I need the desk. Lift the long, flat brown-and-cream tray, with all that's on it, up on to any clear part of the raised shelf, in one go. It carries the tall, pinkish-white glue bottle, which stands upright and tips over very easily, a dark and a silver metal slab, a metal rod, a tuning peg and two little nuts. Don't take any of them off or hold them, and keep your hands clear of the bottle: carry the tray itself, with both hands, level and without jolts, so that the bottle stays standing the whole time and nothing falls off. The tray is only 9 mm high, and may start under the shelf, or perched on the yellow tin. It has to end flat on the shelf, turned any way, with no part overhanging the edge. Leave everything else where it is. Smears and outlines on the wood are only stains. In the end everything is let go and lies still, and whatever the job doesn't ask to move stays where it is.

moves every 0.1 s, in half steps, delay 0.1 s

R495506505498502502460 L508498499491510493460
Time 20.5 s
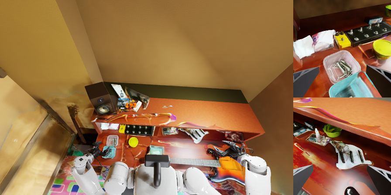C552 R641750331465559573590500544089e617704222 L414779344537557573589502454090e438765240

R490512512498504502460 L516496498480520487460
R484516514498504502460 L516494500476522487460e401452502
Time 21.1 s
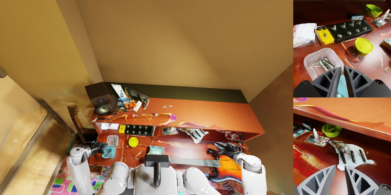C552 R638754335467559573592503539012e617705222 L420777344561563548575474440010e414752244

R482514513498502502500 L528502496474516486500e431438524
R487510510 L518502497482510490500
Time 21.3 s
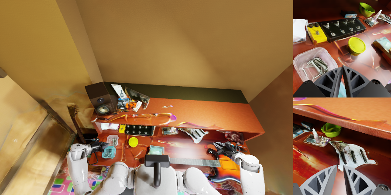C552 R636756336467560573592504538012e617705222 L423777344567563539570464438009e408747246

R489508508499500504500 L516506498483508492500
R489510510499502504500 L526502500480510489500
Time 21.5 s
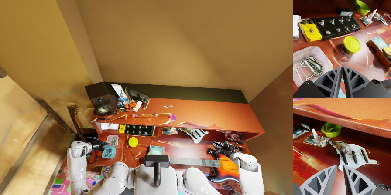C552 R635756337467559573592505538012e617705223 L425778343570563533567458439009e404743249

R489510510 L527498502482510490500e459452526
R487510510500502502500 L525498503482508490500e463452523
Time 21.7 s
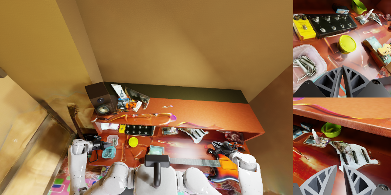C552 R634758337467559573593506537012e617706223 L428777344574562528563452439009e401740251

R487512510 L526506496479506491500
R487512510498502502500 L526506498480506491500
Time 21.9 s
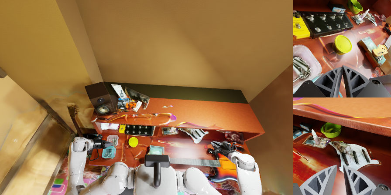C552 R634758338468559574593506536012e617706223 L430777344576561523561446441009e398737253

R487510510 L527502502482504490500e476466530
R487510510500502502500 L529500504484504490500e474460530
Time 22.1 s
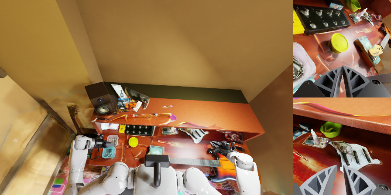C552 R633760339468559574593507535012e617706223 L433777344579559518558440444009e396735256

R487512510501502504500 L526506498483504492500
R487512508 L526506500483502494500
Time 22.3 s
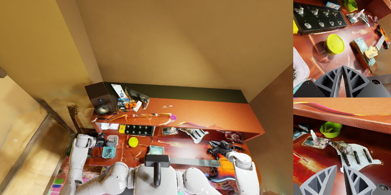C552 R632761340468559574594507534012e617706223 L436777344581557513555435447009e394731259

R487510510498502502500 L527502504485502494500
R487510510 L527500506487502492500e482466531
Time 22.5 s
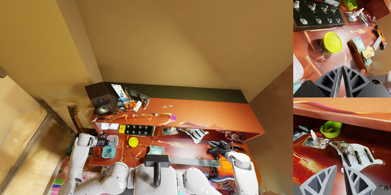C552 R631762340468559574594508533012e618707223 L438778344582556509553430451009e393730262

R487510510500502502500 L527502506487500494500e482460531
R487512510 L526508498483502496500
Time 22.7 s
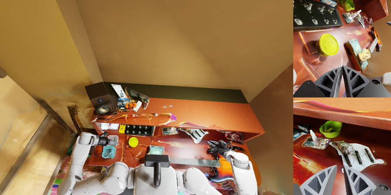C552 R630763341469559574594509532012e618707224 L441777346584553507550427454009e391727265

R487512510499502504500 L526506500485502494500
R487510510 L525504507489500495500
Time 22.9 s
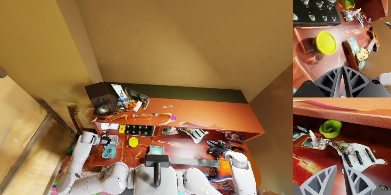C552 R629764342469559575594510531012e618707224 L444778345585552503548423458009e390725267

R487510510 L527502506489498495500e490468528
R487510510500502502500 L529500506489498495500e488458532
